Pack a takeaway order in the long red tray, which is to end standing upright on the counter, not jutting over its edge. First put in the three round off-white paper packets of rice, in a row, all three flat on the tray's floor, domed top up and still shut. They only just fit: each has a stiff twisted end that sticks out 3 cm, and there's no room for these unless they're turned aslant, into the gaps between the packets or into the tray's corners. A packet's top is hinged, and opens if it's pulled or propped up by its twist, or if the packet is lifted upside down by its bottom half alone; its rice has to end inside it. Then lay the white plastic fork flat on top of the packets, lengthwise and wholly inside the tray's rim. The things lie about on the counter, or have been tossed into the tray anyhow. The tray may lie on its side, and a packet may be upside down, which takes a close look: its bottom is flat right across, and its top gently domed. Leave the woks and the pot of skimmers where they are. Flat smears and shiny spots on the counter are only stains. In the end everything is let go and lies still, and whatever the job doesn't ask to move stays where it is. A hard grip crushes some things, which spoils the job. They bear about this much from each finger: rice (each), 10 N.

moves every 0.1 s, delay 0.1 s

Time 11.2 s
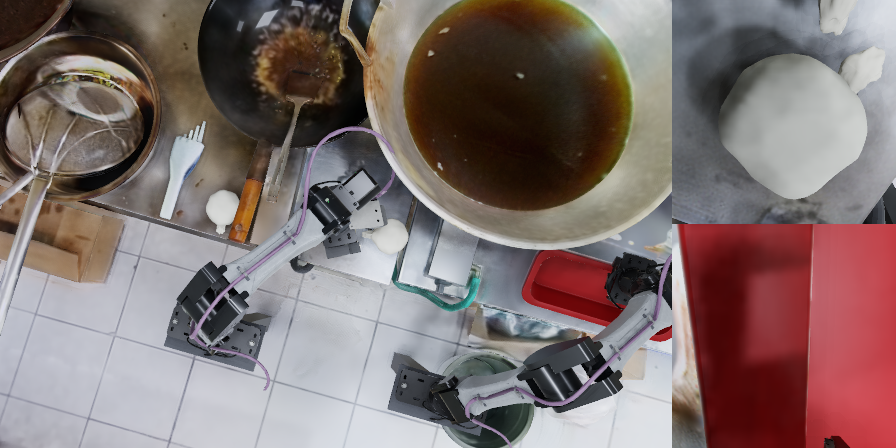C583 R650828267504597523474524406019 L503819290510600502520500402090

R499509494478499504500
R498509494482499503500
R498502493488501502500
R499502495492502501500
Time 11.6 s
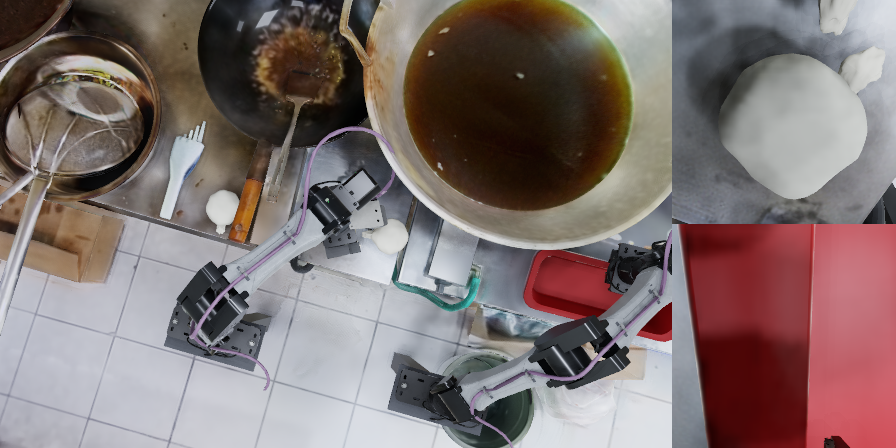C583 R650833267500600505477505403019 L503819290510600502520500402090

R499503496494502501500
R500504499495502501500
R500503501497502501500
R500502501498502500500
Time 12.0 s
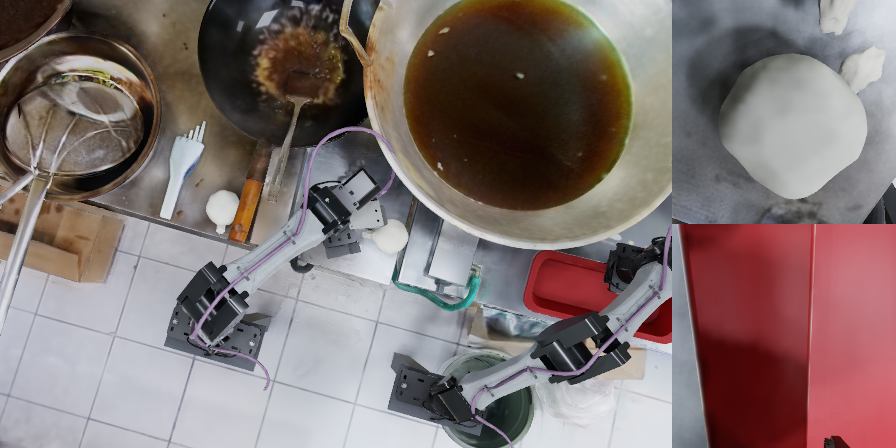C583 R650834266499600500477500403019 L503819290510600502520500402090

R500503501498502500514
R500505501499502500508
R500508501499502500514
R500508501499502500507
